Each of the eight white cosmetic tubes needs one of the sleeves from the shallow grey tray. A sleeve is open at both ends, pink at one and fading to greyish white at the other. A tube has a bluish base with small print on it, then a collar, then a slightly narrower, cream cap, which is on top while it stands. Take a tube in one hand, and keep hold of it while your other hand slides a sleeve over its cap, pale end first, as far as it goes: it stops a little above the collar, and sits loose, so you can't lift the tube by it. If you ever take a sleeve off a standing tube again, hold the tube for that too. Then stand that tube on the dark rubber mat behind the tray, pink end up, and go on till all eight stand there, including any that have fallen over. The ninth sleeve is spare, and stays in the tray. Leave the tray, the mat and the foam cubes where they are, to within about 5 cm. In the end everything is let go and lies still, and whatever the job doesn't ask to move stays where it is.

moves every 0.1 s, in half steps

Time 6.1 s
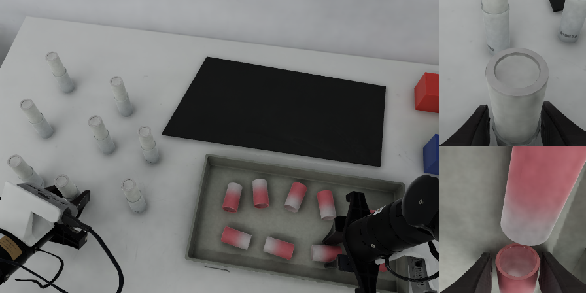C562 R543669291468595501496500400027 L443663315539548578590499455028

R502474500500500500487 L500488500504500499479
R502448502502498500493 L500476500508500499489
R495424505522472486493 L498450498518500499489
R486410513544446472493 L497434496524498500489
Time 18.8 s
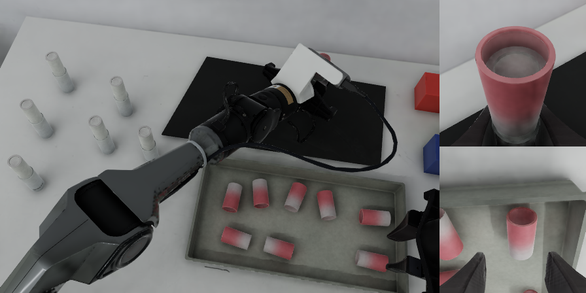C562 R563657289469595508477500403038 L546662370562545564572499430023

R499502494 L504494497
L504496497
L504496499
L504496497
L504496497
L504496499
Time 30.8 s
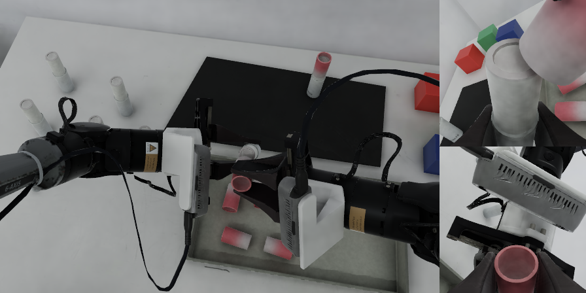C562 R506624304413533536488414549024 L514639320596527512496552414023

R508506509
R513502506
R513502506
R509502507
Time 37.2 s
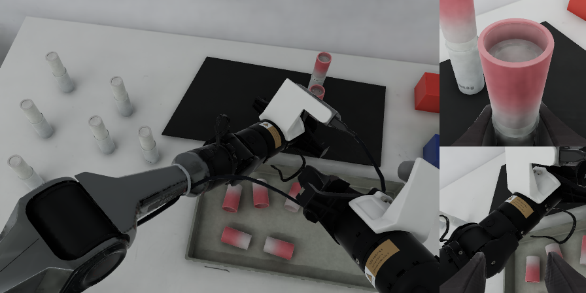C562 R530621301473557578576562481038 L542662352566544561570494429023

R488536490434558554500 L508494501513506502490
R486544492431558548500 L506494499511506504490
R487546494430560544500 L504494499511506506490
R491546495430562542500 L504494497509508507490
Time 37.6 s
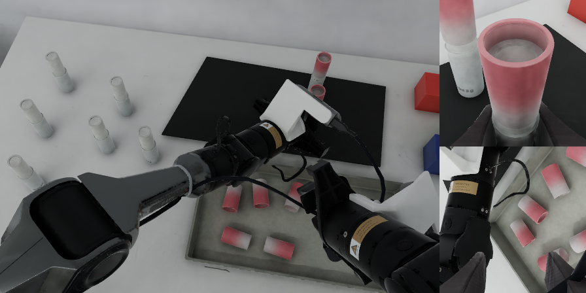C562 R529629297479581555539559429038 L542663352566542562570495429023

R495550497429564538500 L504492497509508507490
R497554496427564537500 L504492497509506505490
R499562494423564533500 L504492499507506503490
R498566490420562532500 L502494500505504503490
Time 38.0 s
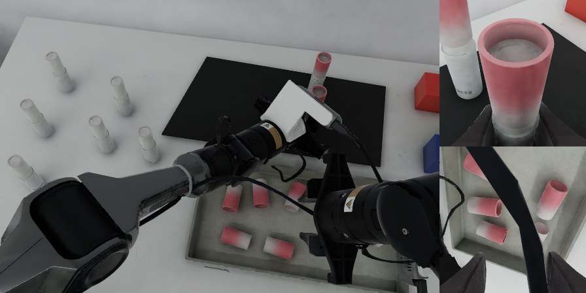C562 R529637295476593529499529404038 L542663352567542561569497427023

R496580489424554529500 L502494500
R496592487431546524500 L500494500
R494586489454526514500 L500494502
R494574489474510504500 L500494502
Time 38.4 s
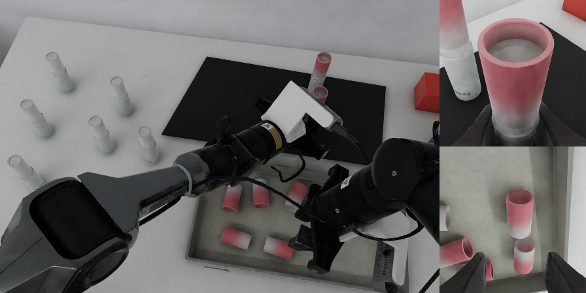C562 R528652295465594501468489406038 L543662352567542561567499426023

R496544489490498500500 L500496500
R498526488495496497500 L500496500
R500512488495494497500 L500496502
R500510486495494497500 L500496500
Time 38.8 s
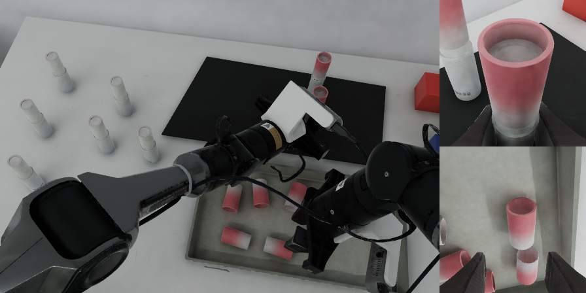C562 R527655295464593500466487407038 L543662352567542561567499426023

R500510486495494497500
R500508486495494497500
R500508486495494497500
R502506487495494497500
R502504489497496496500
R503502491
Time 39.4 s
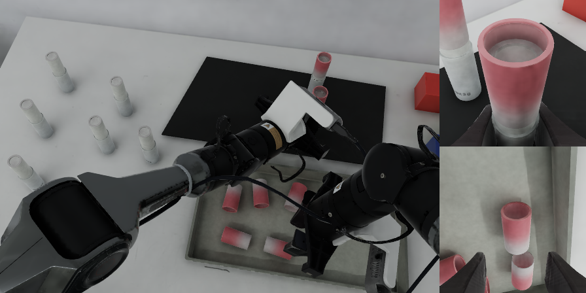C562 R527656294465594498468486406038 L543662352567542561567499426023

R501502494
R502500498
hold
hold
hold
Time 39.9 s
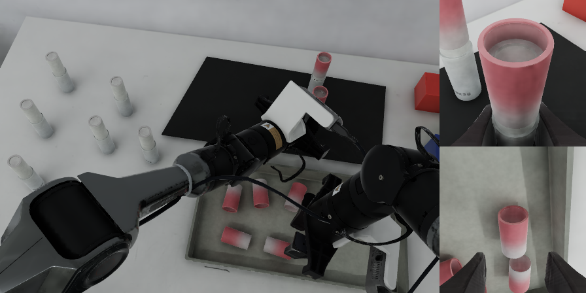C562 R527657293466594497469486406038 L543662352567542561567499426023

L500498500500500500522
L500498500500500500522
L490486491500500500514
L481472481
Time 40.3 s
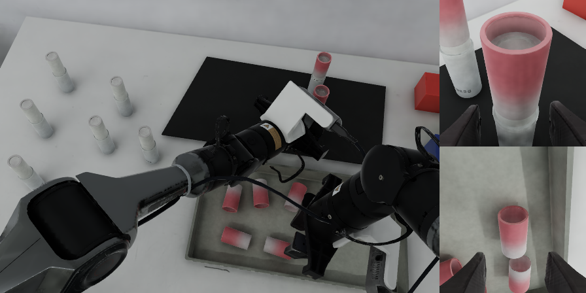C562 R527657293466594497469486406038 L542662351567543561568499426044

L451458462497494494500
L428448449496488490500
L404448439496476487500
L390452436497468484500
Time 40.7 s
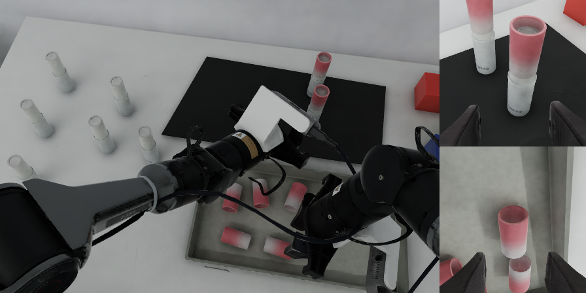C562 R527657293466594497469486406038 L529653342563543565574493433044

L380464437500462486500
L374474440500458490500
L369484447504454497500
L364492450505452503500
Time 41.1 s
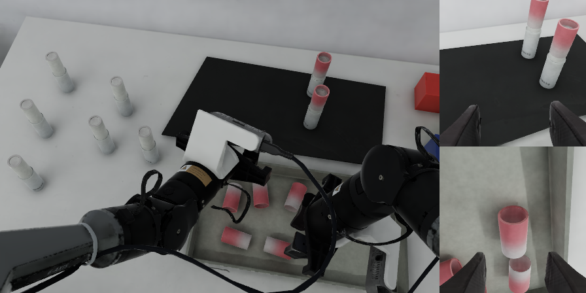C562 R527657293466594497469486406038 L509644331548538579587487453044

L357502457504452510500
L352510462503452516500
L353522470501452520500
L354534474500452522500
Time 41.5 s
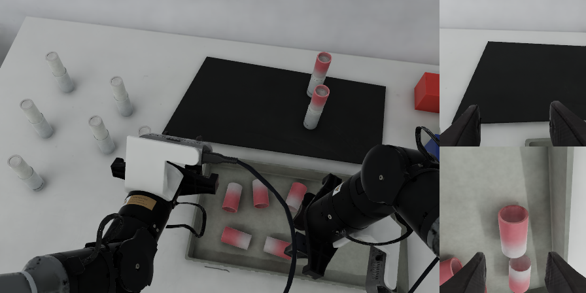C562 R527657293466594498469486406038 L484640325522537590597489480044

L386556487500464522500
L416574498498474523500
L459582509497490519500
L484592515496498515500
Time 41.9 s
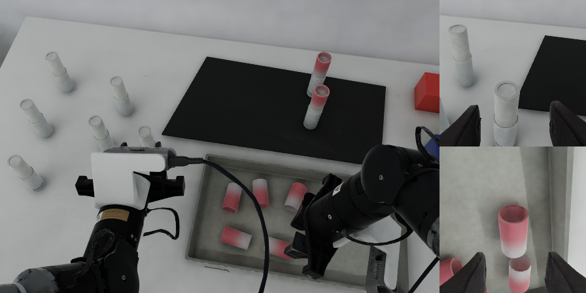C562 R527657293466594498469486406038 L472645324506537593600493497044

L494576511496504515500
L499558504496506515500
L498544502496506515500
L496540501496504515500
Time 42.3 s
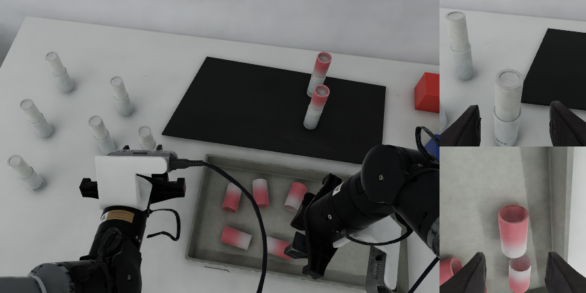C562 R527657293466594498469486406038 L472649325506537593600493497044

L496540501496504515500
L496540501496504515500
L496534501498504513500
L496520499499502508500
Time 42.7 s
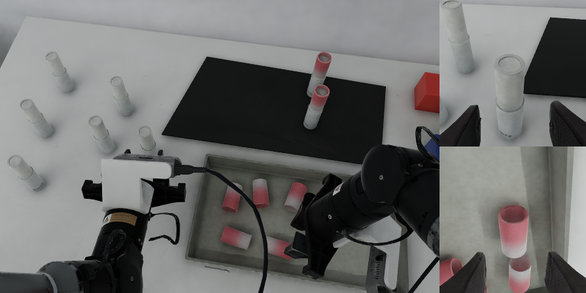C562 R527657293466594498469486406038 L471653325506539592600498495044

L498508500
hold
hold
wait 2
R496516501 L501514516
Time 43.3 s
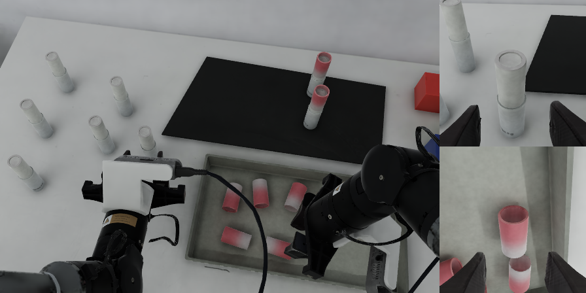C562 R527657293466594497469486406038 L471654325505539592600500495044

R492534499 L501526530
R488552502500498500500 L504536546
R483564505 L507536554
R481558505 L506530548
